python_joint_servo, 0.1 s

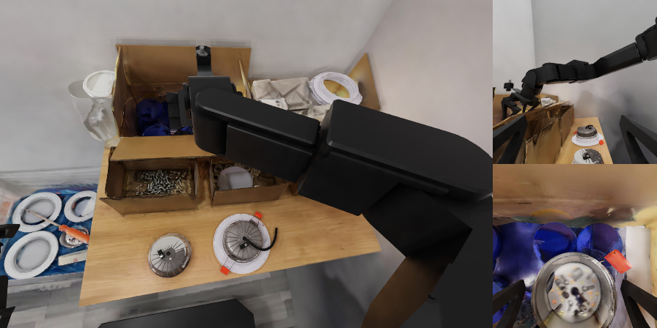R joints -82 32 90 -93 -89 -59 49, 581 -156 120, 55 2 -84, 4 -100 0, 100. L joints 29 -54 -62 105 36 -31 51, 300 112 154, 9 -86 51, -98 -16 -11, 98. Camera 237 -144 503, 47 -19 -86, -14 -98 14
right.servo_j([-1.424, 0.558, 1.573, -1.615, -1.561, -1.028, 0.853])
right.gripper.move(0.100)
left.servo_j([0.514, -0.942, -1.080, 1.835, 0.627, -0.535, 0.898])
left.gripper.move(0.098)

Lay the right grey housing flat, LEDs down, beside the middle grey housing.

right.servo_j([-1.418, 0.558, 1.572, -1.614, -1.561, -1.027, 0.848])
left.gripper.move(0.099)
